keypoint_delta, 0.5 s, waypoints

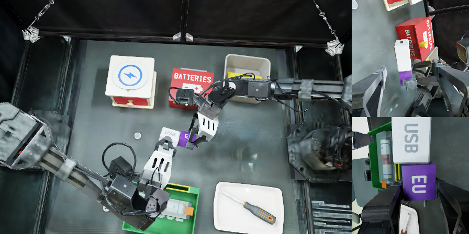R 51 786 178, -50 72 -48, 14 61 78, 42. L -23 727 139, 12 62 78, 27 -78 57, 66. Camera 923, 1 95 30, 100 -1 0

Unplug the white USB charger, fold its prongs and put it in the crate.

R497489497498505511492489491 L504528521495518488510487510
